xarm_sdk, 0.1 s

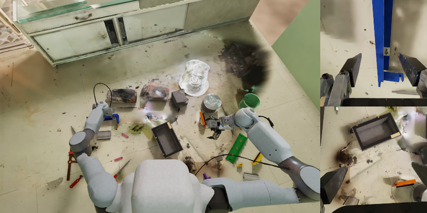R 364 -291 429, 5 45 -89, 99 7 9, 101. L 586 483 97, 18 27 -94, -98 -4 -20, 61. Camera 46 15 1509, 41 -2 -91, 0 -100 2
right.set_servo_cartesian([363.9, -290.6, 429.0, 174.2, -26.4, 96.5])
right.set_gripper_position(850)
left.set_servo_cartesian([586.2, 483.0, 97.1, -168.1, 15.1, -84.3])
left.set_gripper_position(512)

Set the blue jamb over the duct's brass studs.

right.set_servo_cartesian([363.9, -290.8, 429.0, 174.3, -26.4, 96.5])
left.set_servo_cartesian([586.4, 487.9, 86.9, -168.0, 15.1, -83.6])
left.set_gripper_position(263)
